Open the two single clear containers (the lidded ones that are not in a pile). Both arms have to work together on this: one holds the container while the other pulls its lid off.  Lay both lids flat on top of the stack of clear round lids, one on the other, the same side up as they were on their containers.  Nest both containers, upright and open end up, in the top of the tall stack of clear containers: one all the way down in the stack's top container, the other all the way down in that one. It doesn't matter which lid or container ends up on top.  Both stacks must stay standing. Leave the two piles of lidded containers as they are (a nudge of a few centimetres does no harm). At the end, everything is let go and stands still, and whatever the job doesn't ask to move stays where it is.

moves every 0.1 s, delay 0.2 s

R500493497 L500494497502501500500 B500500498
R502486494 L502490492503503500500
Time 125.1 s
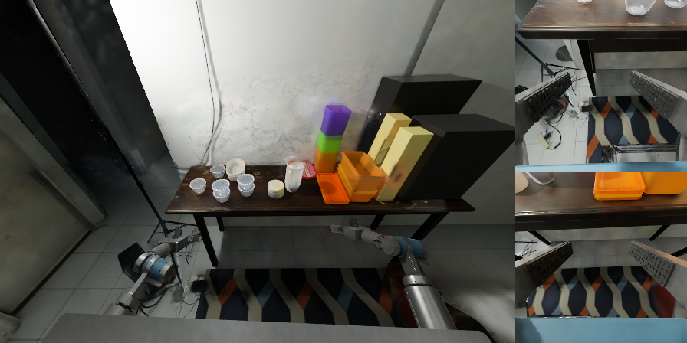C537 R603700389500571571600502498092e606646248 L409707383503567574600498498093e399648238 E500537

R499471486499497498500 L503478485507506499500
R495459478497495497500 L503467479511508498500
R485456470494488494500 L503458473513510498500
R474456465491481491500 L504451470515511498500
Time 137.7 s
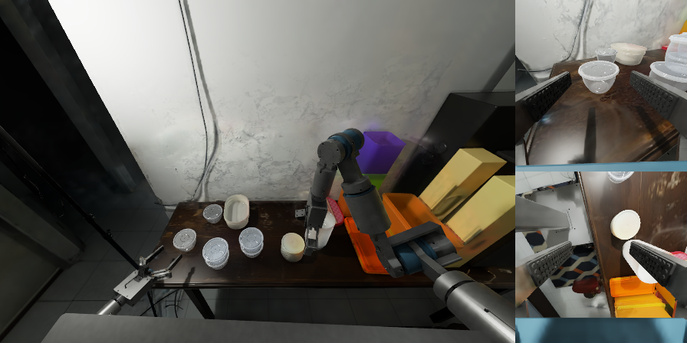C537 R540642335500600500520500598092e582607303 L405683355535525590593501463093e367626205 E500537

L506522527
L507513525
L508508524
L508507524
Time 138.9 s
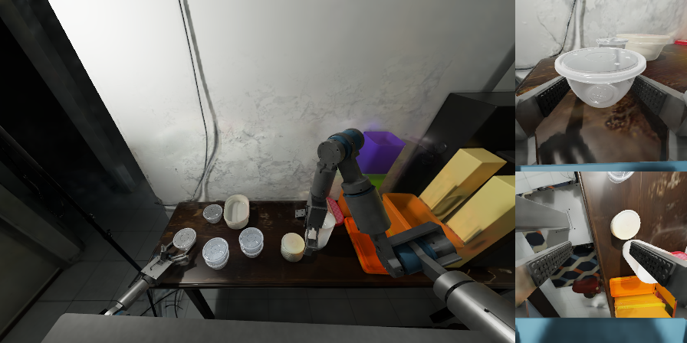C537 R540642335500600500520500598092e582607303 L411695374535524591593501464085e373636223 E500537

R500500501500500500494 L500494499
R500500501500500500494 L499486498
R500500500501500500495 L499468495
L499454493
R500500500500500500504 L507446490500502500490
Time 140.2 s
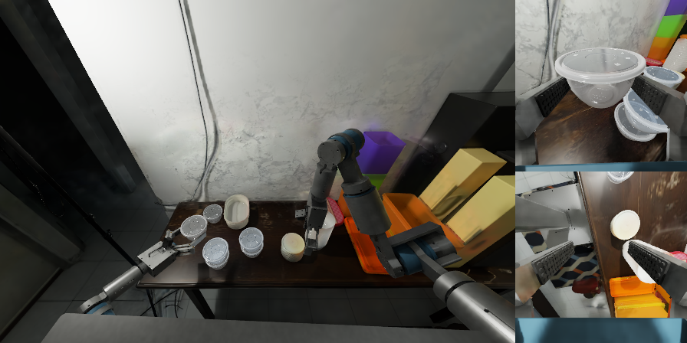C537 R540642335500600501520499598088e582607303 L439656363552525582585499447085e359626218 E500537

L563486488501512501490
L563489488501512501490
L564492488502513501490
L564496488501513500490
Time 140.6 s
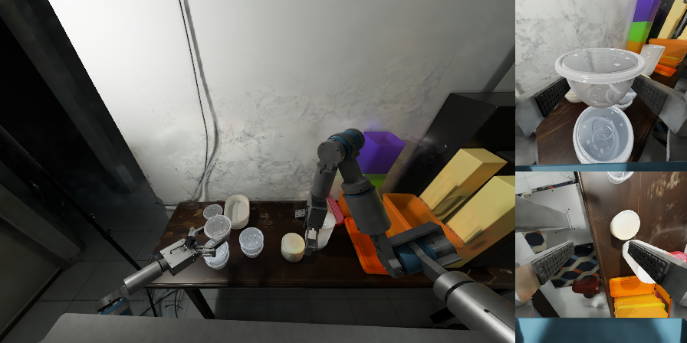C537 R540642335500600501520499598088e582607303 L470650356567525570572500431085e355628235 E500537

L564498487500512500490
L564502487500512500490
L564504488500513500490
L564507488500513500490
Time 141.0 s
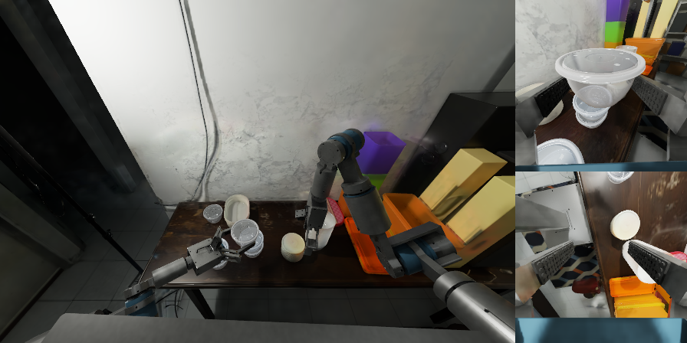C537 R540642335500600501520499598088e582607303 L494650350578525558560500420085e360630251 E500537

L563509488501512499490
L558510489501511499490
L552509490500510500490
L536505494500507500490
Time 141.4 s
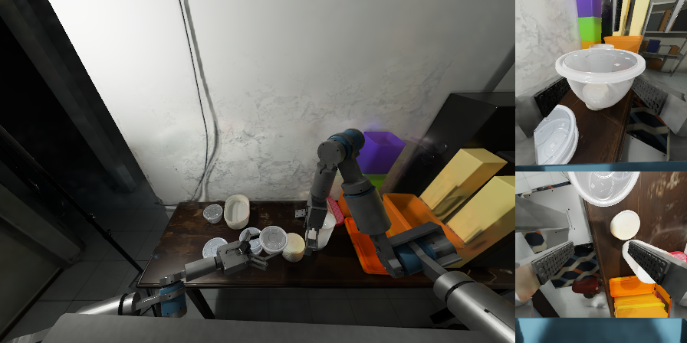C537 R540642335500600501520499598088e582607303 L523655343588525541542500409085e372633269 E500537

L522502496500504500490
L510500498
Re496502497 L503500500
Re496502497
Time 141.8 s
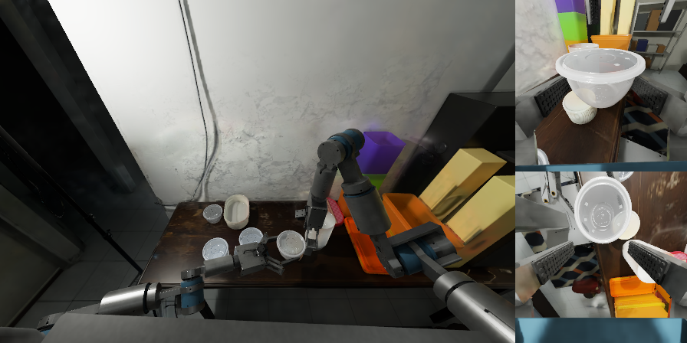C537 R540642335500600501520499598088e582607303 L533657340590525535536500407085e379632277 E500537

hold
hold
hold
hold
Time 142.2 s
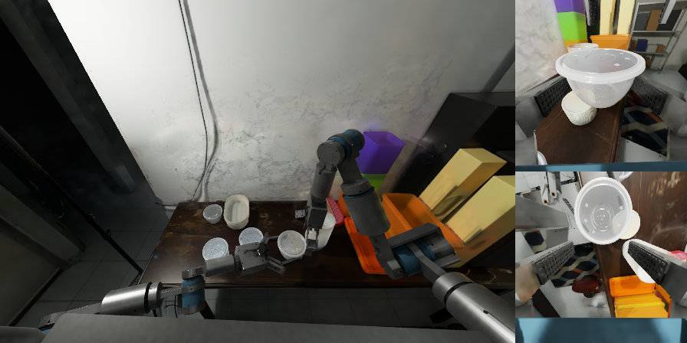C537 R541642335500600501520499598088e581608302 L534657340590525535536500407085e380632277 E500537

R500506500
R500512501
R500520501
R500525501
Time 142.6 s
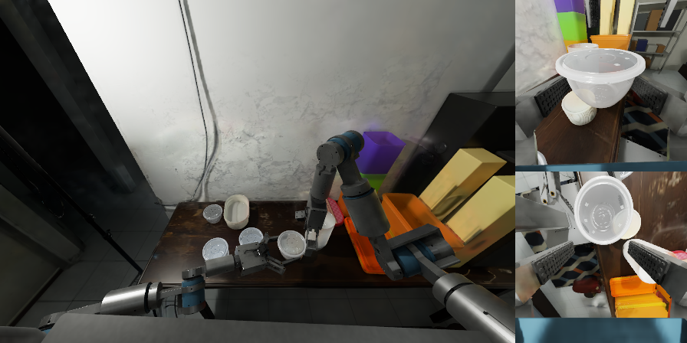C537 R540644335500600501520499598088e582609301 L534657340590525535536500407085e380632277 E500537

R499523500
R498519501
R494511501
R492504501
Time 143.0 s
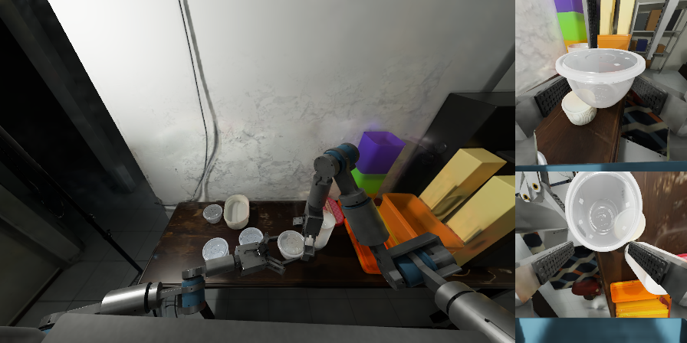C537 R540652335500600501520499598088e583613298 L534657340590525535536500407085e380632277 E500537

R492500501
R493500501
R496500501
R497500500
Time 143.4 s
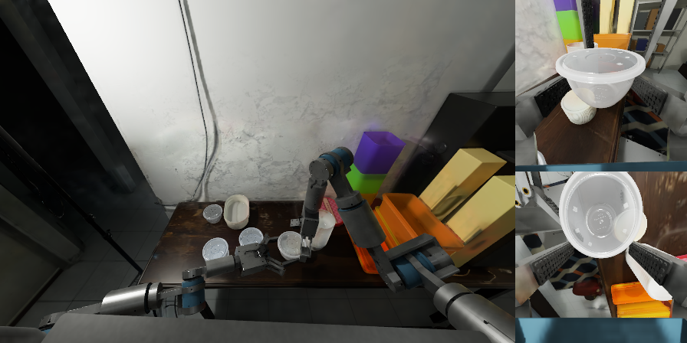C537 R538655336501600500522500598090e582614298 L534658340590526535536500407085e380632277 E500537

R498499499500499501460
R498499499500499501460
R498500500500499500460
R499500500500499500460
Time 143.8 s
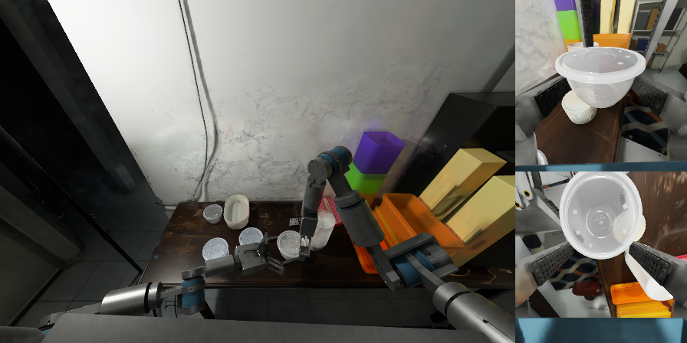C537 R538654336501600501522499598090e581614298 L533657340590526535536500407085e380632277 E500537

R499500499500499500460
hold
hold
R500500499499499501514
R501500499
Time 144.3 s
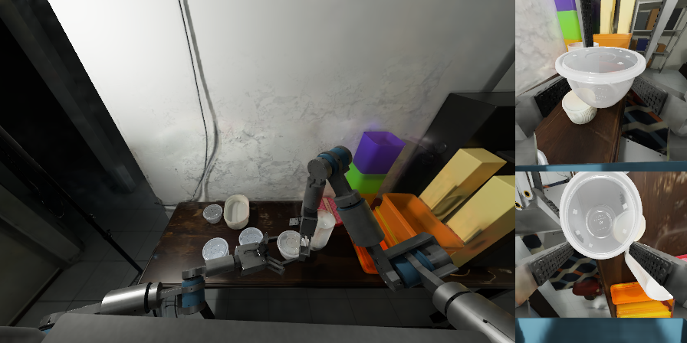C537 R538654337501600501522499598090e581614298 L533657340590526535536500407085e380632277 E500537

R502500499
hold
R501500500
hold
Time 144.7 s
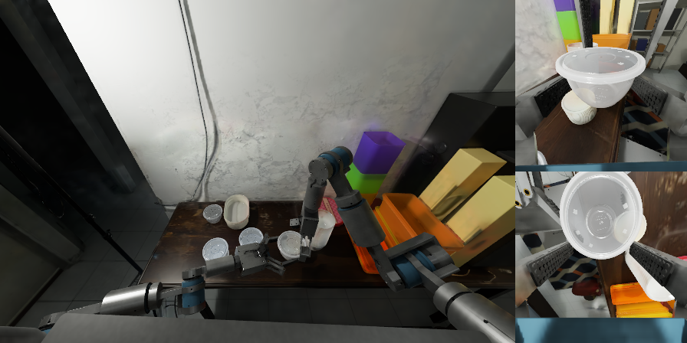C537 R538655336500600500521500598092e582614298 L534657340590526535536500407085e380632277 E500537

R501500500500500500460
R500500499500500500460
R500500499500500500460
R500500500500500500460
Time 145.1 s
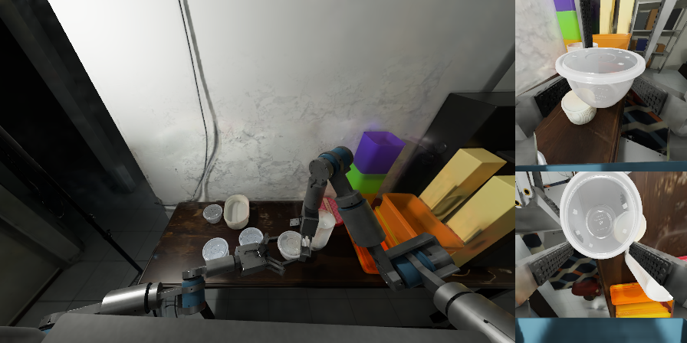C537 R538655336500600501521499598090e582614298 L534657340590526535536500407085e380632277 E500537

R500500500500500500460
hold
R501498500
R502495500
R502493500
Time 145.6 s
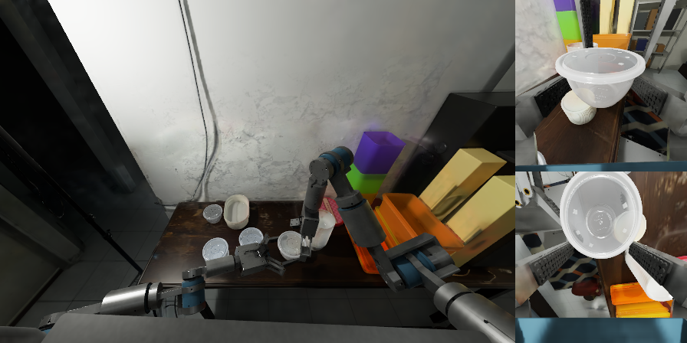C537 R538654336500600500521500598090e582614298 L534657340590525535536500407085e380632277 E500537

R501493500
R501488500
R501483500500500500487
R501483500500500500488
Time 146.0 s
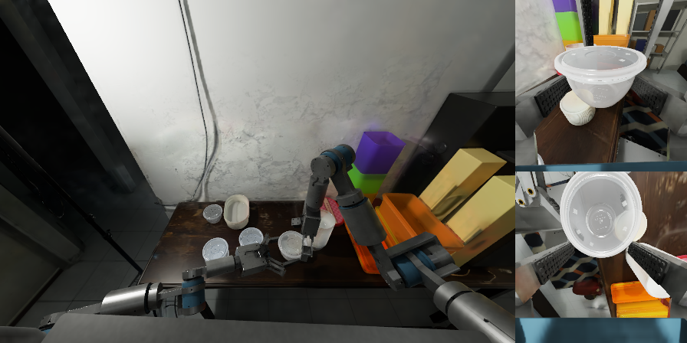C537 R539651335500600500521500598087e582612299 L534657339591525534535500406085e380632277 E500537

R500486500501500500488
R500492500501500500488
R500498500
hold
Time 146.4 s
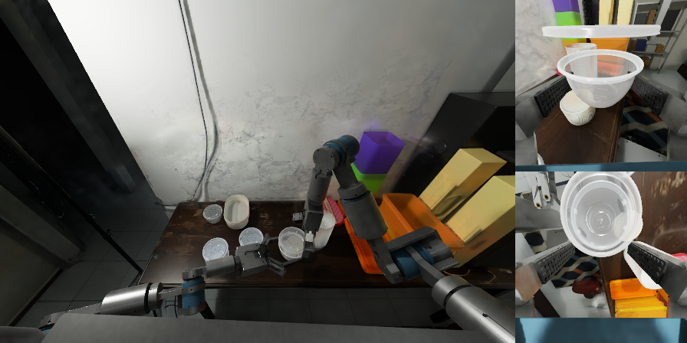C537 R539646335500600500520500598087e581610301 L534657339591525534535500406085e380632277 E500537

hold
R507499499500504500490
R515498497500508500490
R533495493500517500490
R548493490499524500490
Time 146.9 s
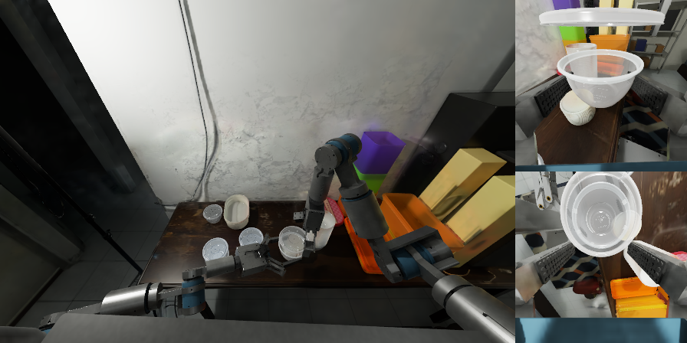C537 R541644335500600501525499597087e583610301 L534657339591525534535500406085e380632277 E500537

R558493488499529500490 L503494502
R563492486500532500490 L506488505
R560493487500530500490 L512473512
R557493488500526499490 L518462517e516493523
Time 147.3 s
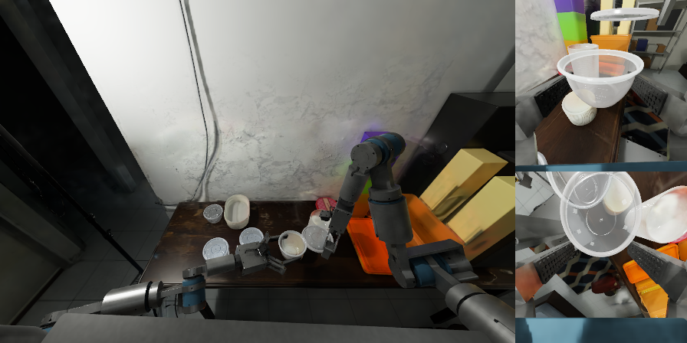C537 R564641329499600500564501577086e596613299 L535654341590525535536500407085e382632280 E500537

R540495492500518499490 L529459526501499498490e530496523
R525497496500510500490 L537462532501498496490
R511498498500505500490 L543476538502496495490
R504500499 L546490542503495494490
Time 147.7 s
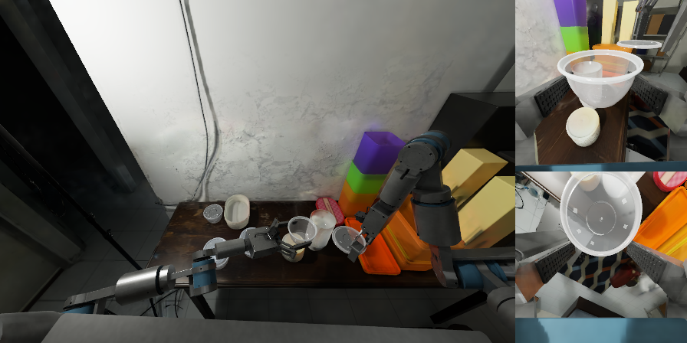C537 R580640324500600499582500557086e614611297 L545641348591524535536500407085e391630287 E500537

R500500500 L544498538503496493490
Re510495501 L540499534503496494490e559503490
Re512494501 L527500523502497496490e543501491
L517499512499498496490
